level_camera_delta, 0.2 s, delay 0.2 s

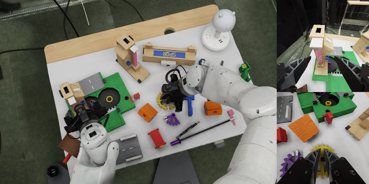R 103 1186 367, -49 87 -6, -11 1 99, 10. L -205 1058 298, -37 65 67, 88 1 48, 69. Camera 1230, 0 95 32, 100 0 0

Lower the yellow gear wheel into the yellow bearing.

R498500500500500500490 L500500500500500500501
